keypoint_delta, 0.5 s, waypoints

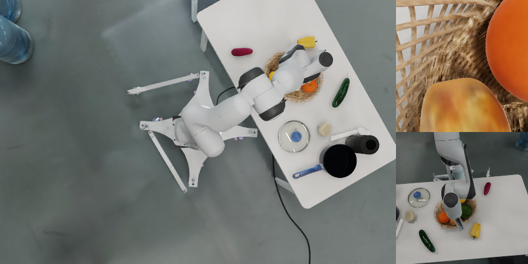R 597 1949 320, -1 100 0, -61 -1 -80, 53. Camera 2008, 2 100 0, 100 -2 0

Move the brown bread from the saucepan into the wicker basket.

R496496496497500497502501504
